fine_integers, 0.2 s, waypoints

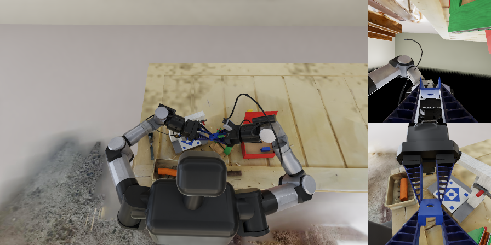R 364 -120 291, 18 83 -53, 96 -26 -9, 30. L 370 -96 282, -27 -92 -30, 96 -25 -9, 30. Camera -134 11 1269, 51 3 -86, 2 -100 -2
36410,-12044,29081,-18575,-13417,-9418,2955,36982,-9589,28235,16236,13410,-12764,2968

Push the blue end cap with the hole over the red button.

36429,-12010,29094,-18604,-13415,-9397,0,36988,-9589,28206,16236,13410,-12764,4524
